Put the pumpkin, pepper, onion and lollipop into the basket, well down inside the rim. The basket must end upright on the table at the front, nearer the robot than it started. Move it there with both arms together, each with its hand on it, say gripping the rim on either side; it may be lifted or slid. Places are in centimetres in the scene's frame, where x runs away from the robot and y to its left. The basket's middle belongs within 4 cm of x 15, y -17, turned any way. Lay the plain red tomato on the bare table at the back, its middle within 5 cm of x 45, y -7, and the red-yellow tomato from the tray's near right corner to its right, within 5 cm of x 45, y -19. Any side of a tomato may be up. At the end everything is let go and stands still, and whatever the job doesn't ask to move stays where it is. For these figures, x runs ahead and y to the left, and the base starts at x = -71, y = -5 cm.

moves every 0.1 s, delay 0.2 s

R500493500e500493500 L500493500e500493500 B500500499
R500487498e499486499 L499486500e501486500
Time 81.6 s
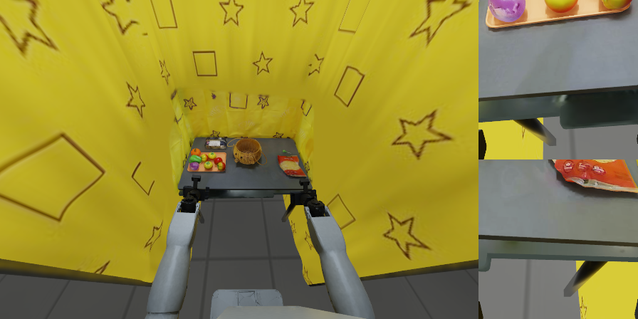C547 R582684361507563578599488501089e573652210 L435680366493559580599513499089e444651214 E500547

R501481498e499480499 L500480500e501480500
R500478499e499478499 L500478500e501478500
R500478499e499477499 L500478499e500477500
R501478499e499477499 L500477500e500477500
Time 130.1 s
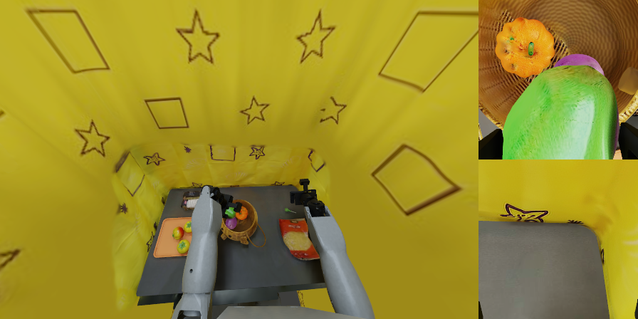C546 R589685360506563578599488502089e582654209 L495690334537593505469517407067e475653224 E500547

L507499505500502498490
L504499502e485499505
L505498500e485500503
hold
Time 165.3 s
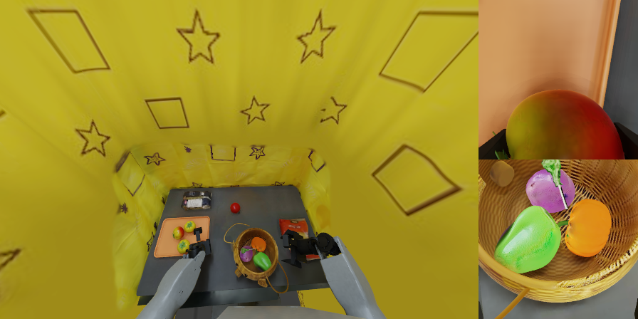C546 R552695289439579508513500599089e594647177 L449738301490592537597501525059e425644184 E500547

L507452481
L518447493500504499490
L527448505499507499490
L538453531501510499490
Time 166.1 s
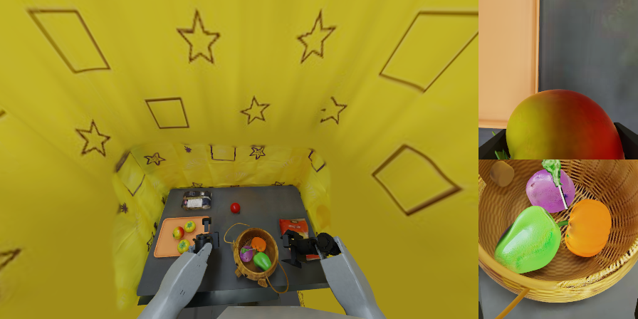C546 R552695289439579508513500599089e594647177 L469707309497592540600500508059e427646189 E500547

L549484553507514499490e500504560
L549493552505514500490e500501566
L550498555504514500490e504499572
L551509558501515501490e511496578
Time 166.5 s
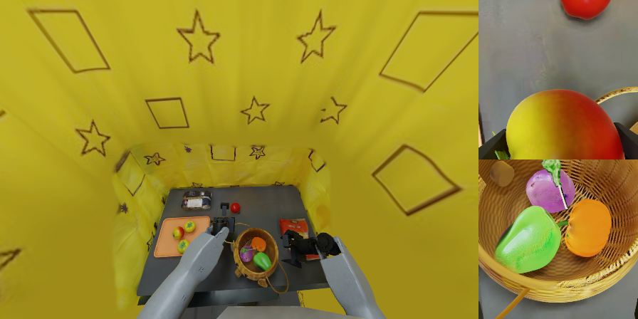C546 R552695289439579508513500599089e594647177 L489703325506589546600498491059e431649207 E500547

L555517559499516501490e516493584
L560523560498517502490e523488590
L566528561497518502490e531484596
L566533562497518502490e538480597
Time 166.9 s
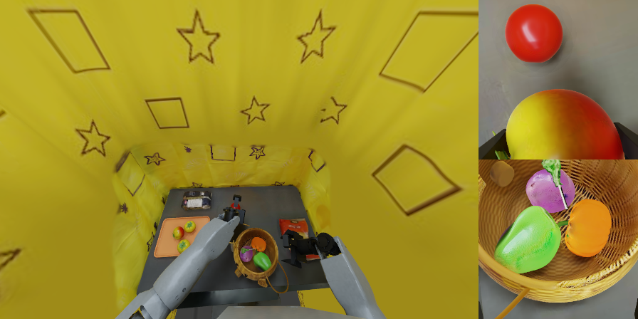C546 R552695289439579508513500599089e594647177 L502709338511589544597499477059e433648227 E500547

L564539565498517503490e545475597
L554545563499514503490e549474589
L546550560500512503490e555473581
L535549554500508503490e555475568
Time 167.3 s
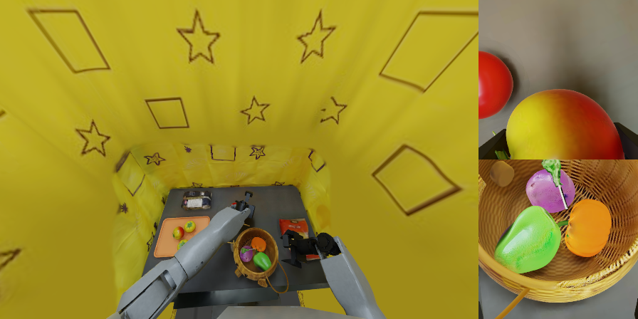C546 R552695289439579508513500599089e594647177 L517719349517590539593498465059e441645246 E500547

L525547547501505502490e555477556
L516535537501503502490e546482540
L510523527e536486526
L506509515
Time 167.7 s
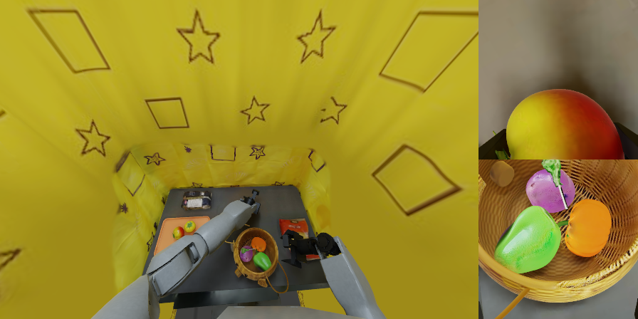C546 R552695289439579508513500599089e594647177 L525735361518591537591499458059e454641261 E500547

L506501507
L502501502500500499520
L499500501500500500520
L499499500500500500518
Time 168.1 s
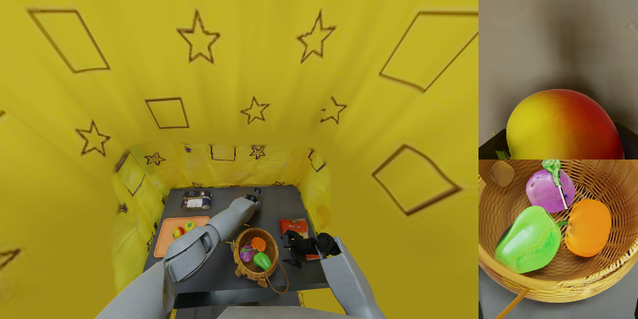C546 R552695289439579508513500599089e594647177 L528738365518591538591500458060e462638267 E500547

hold
hold
L500498500
hold
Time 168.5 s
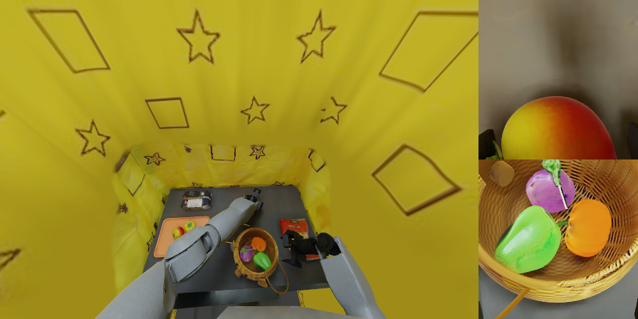C546 R552695289439579508513500599089e594647177 L528738365518591538591500458077e462638267 E500547

hold
hold
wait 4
L499492497500500500513
L497486494500500500513
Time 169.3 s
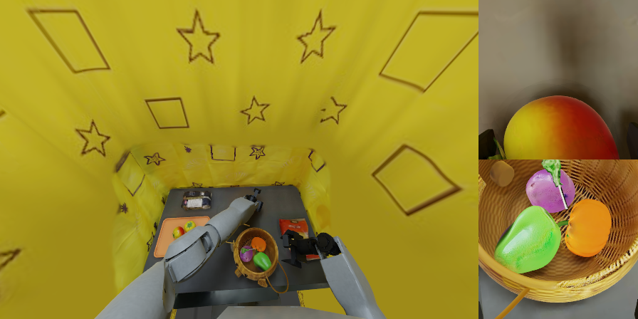C546 R552695289439579508513500599089e594647177 L528738366518591538591500458077e461638266 E500547

L494474488500500500508
L489467484
L489467483
L489471484
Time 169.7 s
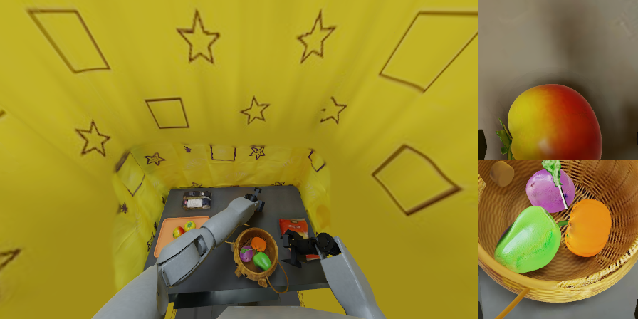C546 R552695289439579508513500599089e594647177 L527728362518591538590500457088e454640263 E500547

L493480488e476497496
L497486491e481495501
L497491498
L497493504
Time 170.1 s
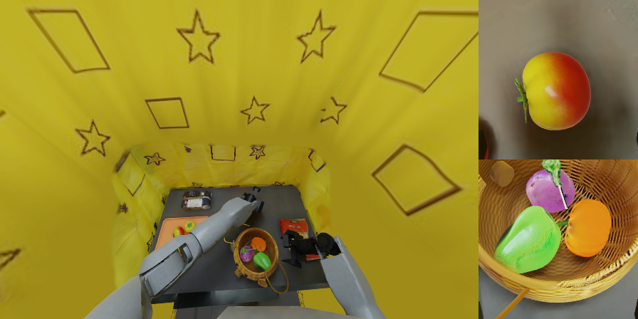C546 R552695289439579508513500599089e594647177 L525721356518591537590499457088e445641259 E500547

L499497503
hold
hold
L501498500
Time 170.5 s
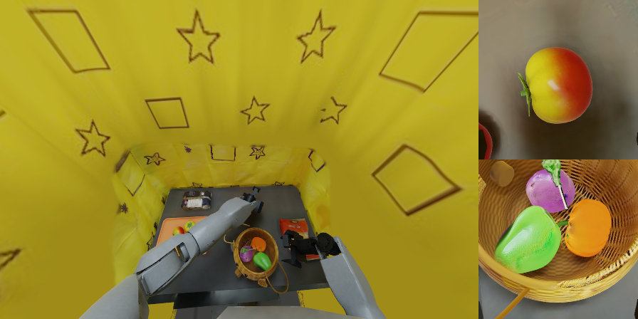C546 R552695289439579508513500599089e594647177 L524720357518591538590500457088e443640260 E500547

hold
hold
hold
hold
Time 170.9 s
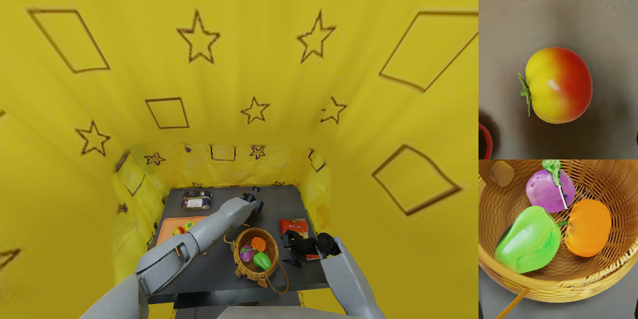C546 R552695289439579508513500599089e594647177 L524720357518591538590500457088e443640260 E500547

hold
hold
hold
hold
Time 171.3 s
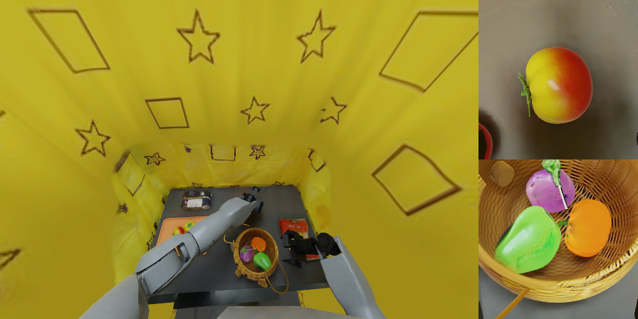C546 R552695289439579508513500599089e594647177 L524720357518591538590500457089e443640260 E500547

hold
hold
hold
hold
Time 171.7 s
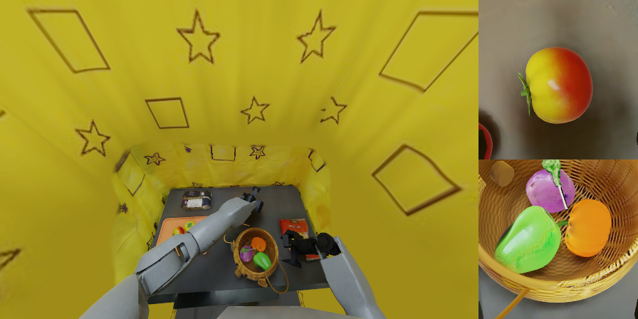C546 R552695289439579508513500599089e594647177 L524720357518591538590500457089e443640260 E500547

done
